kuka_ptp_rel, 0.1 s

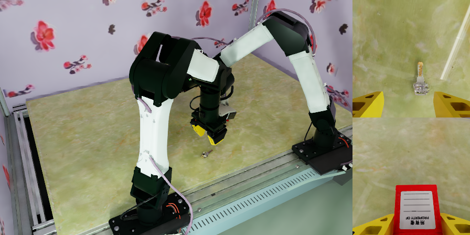R joints 38 121 77 3 16 12, 469 -14 72, 75 22 -63, 28 -96 1, 38. L joints -62 97 63 -49 -2 15, 161 35 59, 8 -7 -99, -97 -25 -6, 46. Camera -492 481 693, 72 -37 -58, -46 -89 0

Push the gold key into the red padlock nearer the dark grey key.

R: GRIP(0.0)
L: PTP_REL {A1 -0.01, A2 -0.12, A3 -0.11, A4 0.10, A5 -0.04, A6 0.13}
L: GRIP(46.8)
